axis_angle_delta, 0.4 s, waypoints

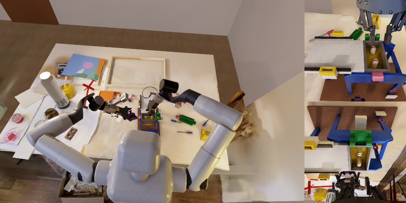R 381 -1 216, -4 38 -92, -99 -11 0, 21. L 409 101 113, 13 -76 -63, -99 -17 0, 14. Camera -195 -36 1152, 57 1 -82, 6 -100 3

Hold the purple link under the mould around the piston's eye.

right position: 0.0 0.0 0.0; gripper: 2.2
left position: -4.8 1.8 -3.0; rotation: 0.53 -0.06 -0.84 30.0; gripper: 0.0
